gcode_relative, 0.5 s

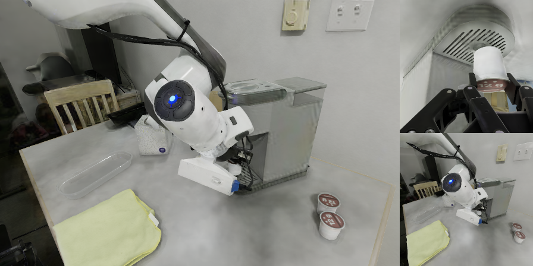R 693 -157 93, 66 9 -75, -13 99 1, 40. Camera 269 -427 446, 64 61 -46, 66 -75 -6

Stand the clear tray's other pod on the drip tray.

G91 G1 X1.7 Y-0.4 Z-2.2 A0.0 B0.0 C0.0 S0.2
